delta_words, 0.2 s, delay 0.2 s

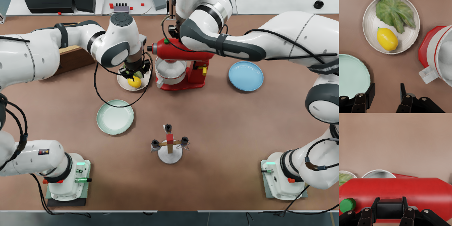R 61 720 623, 1 97 25, 100 0 -4, 41. L -156 841 504, 0 100 0, 93 0 38, 46. Camera 1058, -1 93 36, 100 1 0

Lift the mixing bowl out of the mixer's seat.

R right 26 up 19 near 4 tipaway 1 cw 1 tipleft 8 close 40 L right 0 close 1
